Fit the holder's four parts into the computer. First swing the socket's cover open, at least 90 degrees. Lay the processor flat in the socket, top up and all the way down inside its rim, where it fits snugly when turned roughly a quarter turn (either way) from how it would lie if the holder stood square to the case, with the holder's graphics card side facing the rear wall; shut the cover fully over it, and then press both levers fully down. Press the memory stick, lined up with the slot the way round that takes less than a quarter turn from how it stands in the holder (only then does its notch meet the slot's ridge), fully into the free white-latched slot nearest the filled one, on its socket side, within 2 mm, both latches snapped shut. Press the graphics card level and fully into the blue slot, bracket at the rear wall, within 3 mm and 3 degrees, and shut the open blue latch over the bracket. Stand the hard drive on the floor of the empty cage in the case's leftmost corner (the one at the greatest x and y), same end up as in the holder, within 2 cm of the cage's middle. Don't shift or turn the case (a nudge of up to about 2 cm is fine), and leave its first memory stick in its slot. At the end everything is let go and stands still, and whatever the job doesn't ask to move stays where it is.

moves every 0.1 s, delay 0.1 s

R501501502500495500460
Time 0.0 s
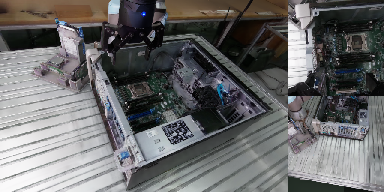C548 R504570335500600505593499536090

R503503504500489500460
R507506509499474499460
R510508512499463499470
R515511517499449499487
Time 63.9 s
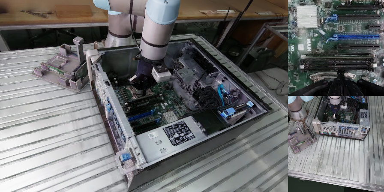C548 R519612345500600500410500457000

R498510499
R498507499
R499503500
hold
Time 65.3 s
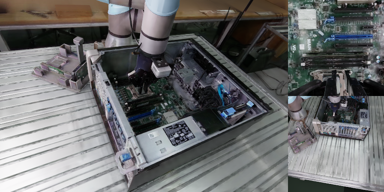C548 R518604345500600500408500460018

R484430495500530500500
R480429496499534500500
R465443504499540500500
R454459510500543500500
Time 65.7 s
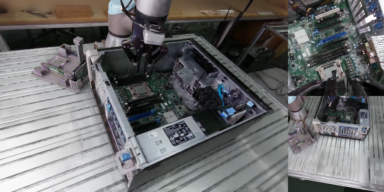C548 R510577344500600500400500503018

R439481519500546500500
R433492523500547500500
R428501527500548500500
R428501527500548500500
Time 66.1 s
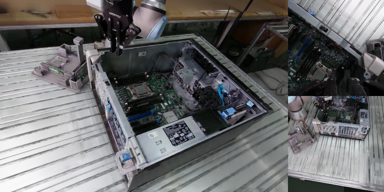C548 R489572351500600500415500553018

R428501527500548500500
R428501528500548500500
R428501527500548500500
R429501527500548500500
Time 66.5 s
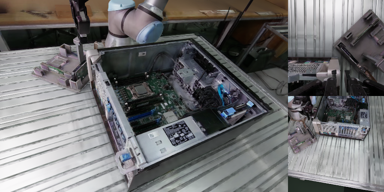C548 R463573360500600500462500592018

R433504525500545500500
R437505523500542500500
R451520517500532500500
R462533513500524500500
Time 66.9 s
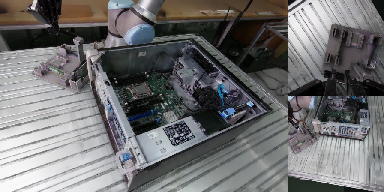C548 R439575369500600500517500599018

R481555507500512500500
R491565504500506500500
R499562501
R499551501
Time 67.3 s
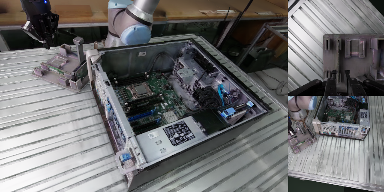C548 R431594372500600500533500595018

R500533500
R500522500
R500509500
R500504500
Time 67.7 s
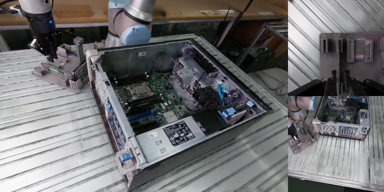C548 R431606372500600500533500594018

hold
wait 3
R500509500
R500517499
R501524500
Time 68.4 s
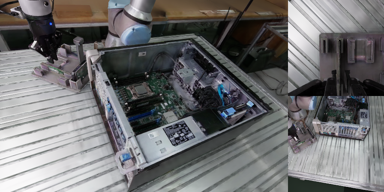C548 R431608372500600500533500594018

R501525500
R501520500
R500513500
R500505500
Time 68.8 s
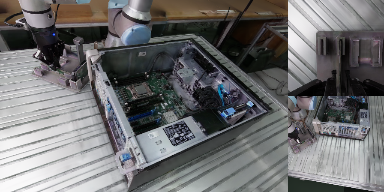C548 R431616372500600500533500594018

R500503501
hold
hold
hold
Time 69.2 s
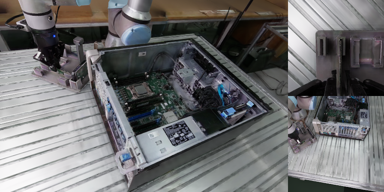C548 R431617372500600500533500594018

hold
R500500500500501500482
R500500500500501500482
R500500500500501500484
hold
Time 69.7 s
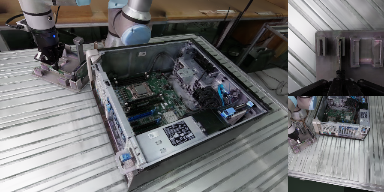C548 R431617372500600500534500594001

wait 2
R500497500
R500493500
R500486500
R499480499
R499481499
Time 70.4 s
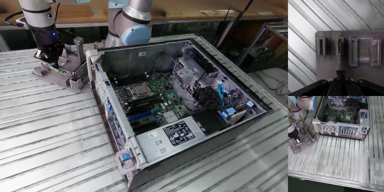C548 R431614372500600500534500594001

R499485499
R499493499
R499496499
hold
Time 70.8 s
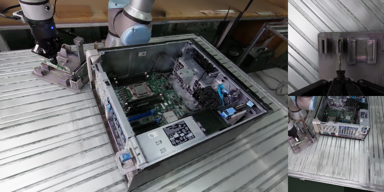C548 R431610372500600500534500594001

hold
R499492500
R499484500
R500465500
R500450499
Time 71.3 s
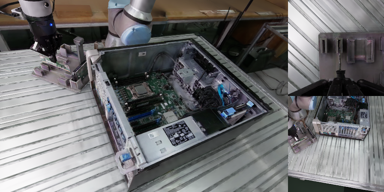C548 R431605372500600500534500594001

R500432499
R500425499
R512428496500497500499
R523437493500494500499
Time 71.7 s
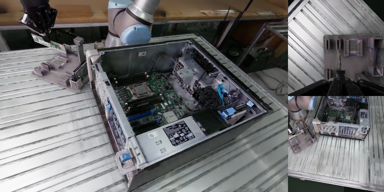C548 R432582372500600500534500594001

R545459486500488500499
R559474481500485500499
R572491477500482500499
R575496477500482500499
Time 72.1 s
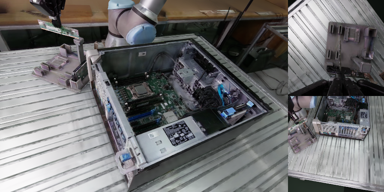C548 R449568367500600500519500598001

R576500477500482500499
R577500478500482500499
R576500478500482500499
R576500477499481500499
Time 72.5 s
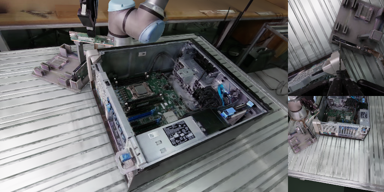C548 R477567358500600500496500600001

R576500476500481500499
R577500476500481500499
R574505477500483500499
R570510478499483500499
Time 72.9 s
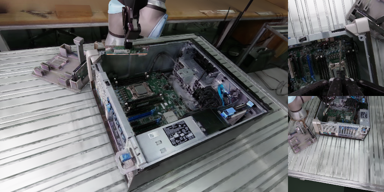C548 R505568350500600500472500596001

R554530483499487500499
R540546487500490500499
R520564495500496500499
R509569499
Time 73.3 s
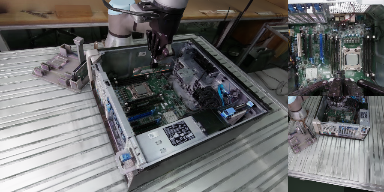C548 R524583343500600499457501590001

R501562501
R500551501
R501533501
R500522501
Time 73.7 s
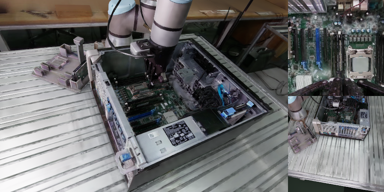C548 R525601343500600499457501590001

R501509500
R500505501
hold
hold
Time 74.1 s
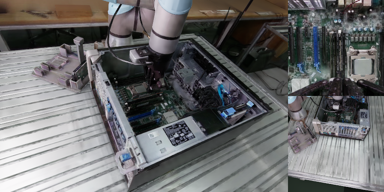C548 R525605344500600499457501590001

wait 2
R496501498
R492502496500499500499
R491505495
R493507497
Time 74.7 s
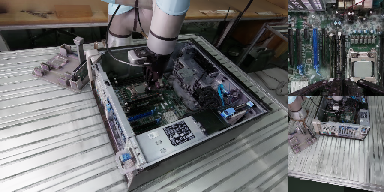C548 R523605343500600499457501590001

R496508499
R498508500
R500507500
R500507500
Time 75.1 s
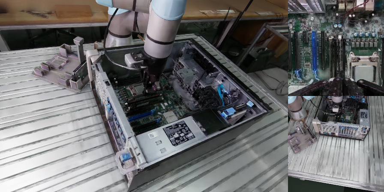C548 R522608342500600499456501590001

R500506500
R500506500
R500505500
R500504500
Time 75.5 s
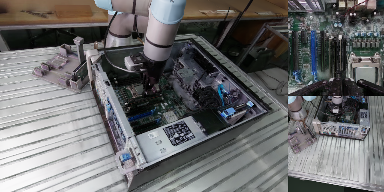C548 R522610342500600499456501590001

R500503500
R500503500
R500503500
R500503501
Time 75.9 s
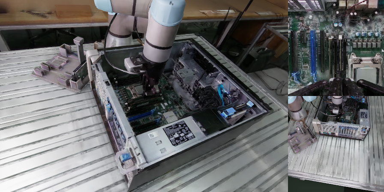C548 R522611342500600499456501590001

R500502501
hold
hold
hold
R500501501501500500514
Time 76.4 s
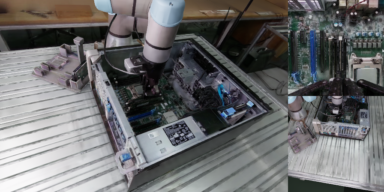C548 R522612342500600499456501590001

R500501501501500500512
R500497501501500500511
R500491500
R504490504
